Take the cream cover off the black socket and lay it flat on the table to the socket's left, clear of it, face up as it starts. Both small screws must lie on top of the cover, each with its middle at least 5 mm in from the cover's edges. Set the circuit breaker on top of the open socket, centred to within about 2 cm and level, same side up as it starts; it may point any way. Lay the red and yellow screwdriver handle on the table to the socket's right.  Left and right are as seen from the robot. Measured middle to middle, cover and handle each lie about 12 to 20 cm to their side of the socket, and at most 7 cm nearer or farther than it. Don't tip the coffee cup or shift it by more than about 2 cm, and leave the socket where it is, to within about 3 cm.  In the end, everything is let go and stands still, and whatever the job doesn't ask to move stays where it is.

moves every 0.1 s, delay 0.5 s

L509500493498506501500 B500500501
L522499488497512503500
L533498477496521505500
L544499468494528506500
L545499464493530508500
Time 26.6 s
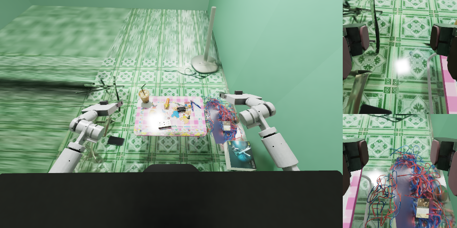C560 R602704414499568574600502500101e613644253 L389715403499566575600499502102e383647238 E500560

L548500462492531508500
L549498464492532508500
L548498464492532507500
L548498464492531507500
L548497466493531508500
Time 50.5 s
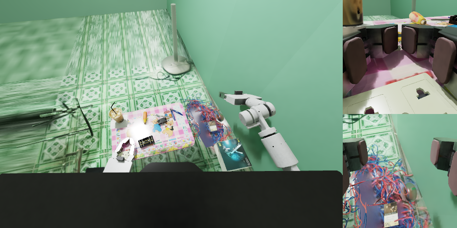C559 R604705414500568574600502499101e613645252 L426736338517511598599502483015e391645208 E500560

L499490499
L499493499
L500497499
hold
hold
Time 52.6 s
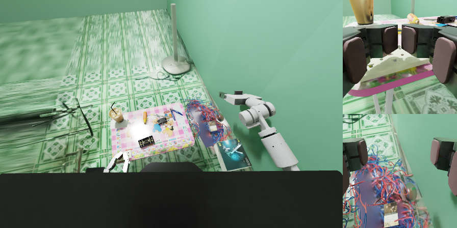C559 R604705414500568574600502499101e613645252 L421731310517512598598503483015e385638190 E500560

hold
L500500500
L501497500
L499498500
hold
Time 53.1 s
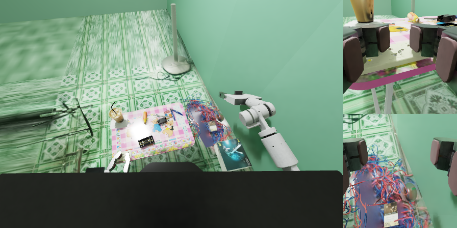C559 R604705414500568574600502499101e613645252 L421732310517511598598503483035e387640194 E500560

hold
hold
hold
L501493504
L502485508
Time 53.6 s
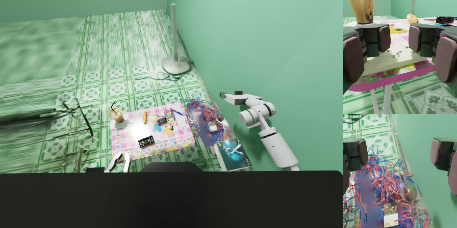C559 R604705414500568574600502499101e613645252 L421731310516511598599502483035e387639192 E500560

L504490527
L508498544
L509500551
L509501552
L506506536
L503510520
L502507509
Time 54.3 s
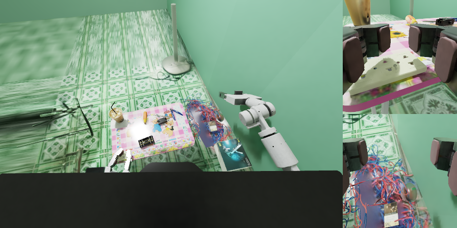C559 R604705414500568574600502499101e613645252 L423729317517512598598502482035e386638190 E500560

L501502503
hold
hold
hold
L500501503
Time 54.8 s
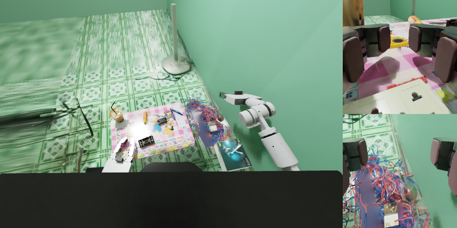C559 R604703410499568574600502500101e615644248 L427731330516512598599503484035e392641195 E500560

L501503504
L501504504
L501505504
L501505504
L502505503
L501505503
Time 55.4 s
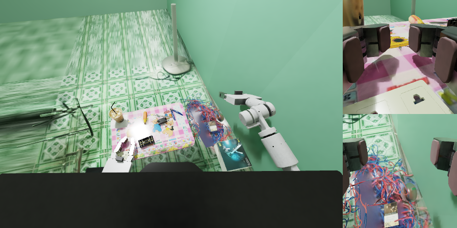C559 R604703410499568574600502500101e615644248 L427731331516511598599503484035e392642197 E500560

L501504503
L501504503
L501504502
L501503502
L501502502
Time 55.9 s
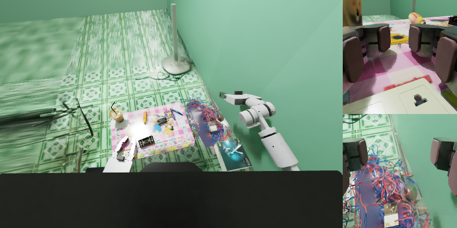C559 R604703410499568574600502500101e615644248 L427733333516511598599503484035e394643201 E500560

L500502501
L500503500
L500503501
L500502501
hold
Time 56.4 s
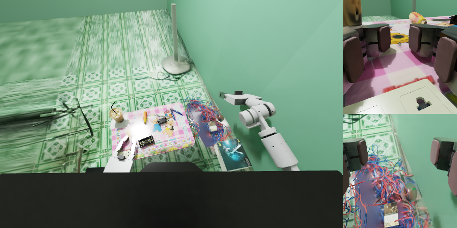C559 R604703410499568574600502500101e615644248 L428734334515511598599503484035e395644204 E500560

L502507500
L503508501
L501503501
L503509502e502502506
L501508502e502502507
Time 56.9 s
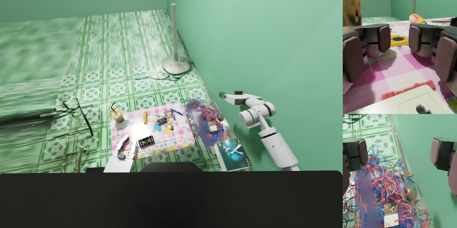C559 R604703410499568574600502500101e615644248 L428733335515510598599503484035e395645205 E500560

L501502501
L503512503e503503508
L502509504e503503509
L502502503e500500501
L500500500500500500500
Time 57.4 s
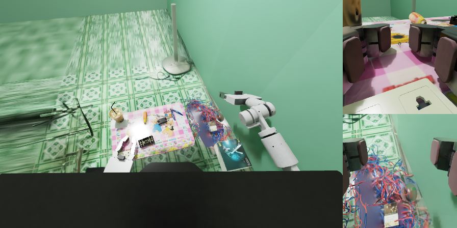C559 R604703410499568574600502500101e615644248 L428733334516509598599503484035e395645205 E500560

L500500500 B500500500
L501502499
L501500501
hold
hold
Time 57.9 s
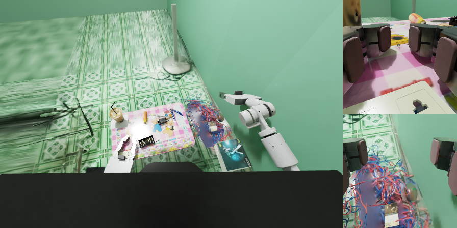C559 R604703410499568574600502500101e615644248 L428733334516509598599503484035e395645205 E500560

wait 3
L500501502
L500503502
L500503502499500500493
L500502503499500500493e499500500
L500501503
L500501501
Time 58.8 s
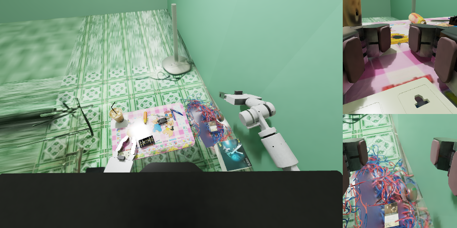C559 R604703410499568574600502500101e615644248 L428734334516509598599503484035e395645205 E500559

hold
hold
hold
hold
hold
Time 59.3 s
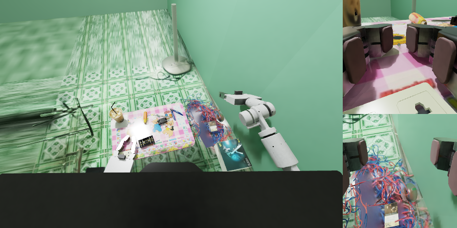C559 R604703410499568574600502500101e615644248 L428734335515510598599503484028e396645206 E500559

hold
hold
hold
L500500500500500500493
L500500500500500500493
hold
hold
hold
L500501500500500500494
L500501500500500500494
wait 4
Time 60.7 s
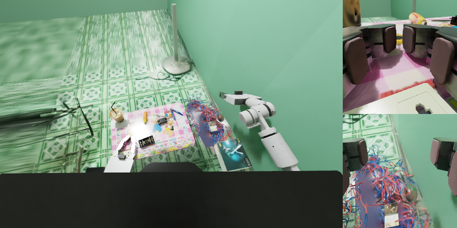C559 R604703410499568574600502500101e615644248 L428734335515510598599503484019e396645206 E500559

hold
L500501500
hold
hold
hold
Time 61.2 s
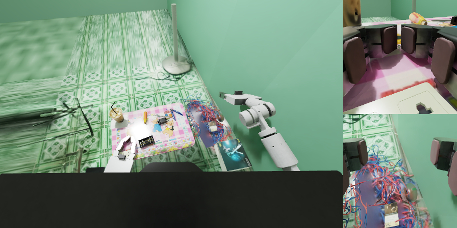C559 R604703410499568574600502500101e615644248 L428734335515510598599504484015e396645206 E500559

hold
L501500500
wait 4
L500499500
L500497500
L500494500
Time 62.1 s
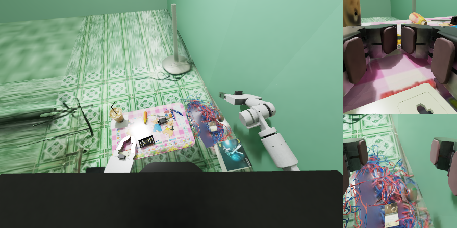C559 R604703410499568574600502500101e615644248 L428734336516510598599504484015e395645206 E500559

L500493500
L499489500
L499487500
L499489499
L500492499
L500496499
hold
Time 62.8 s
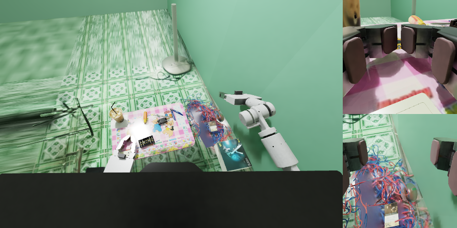C559 R604703410499568574600502500101e615644248 L429732336515510598599502484015e395644203 E500560

hold
hold
L496500493
L493500486
L490501477
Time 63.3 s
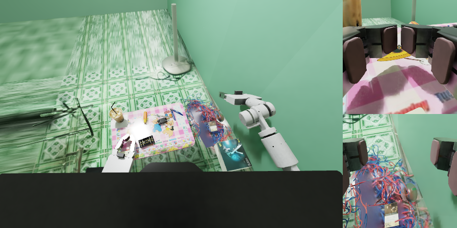C559 R604703410499568574600502500101e615644248 L429727336515510598599502484015e393642197 E500560

L486500471
L485501468
L485501467
L485501467
L485501467
L486501468
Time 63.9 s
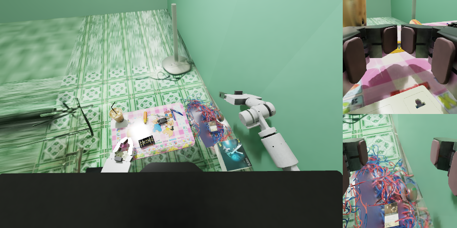C559 R604703410499568574600502500101e615644248 L425728329516510598599503484015e390641193 E500560

L486501469
L490505478
L494509486
L498509494
L500509499
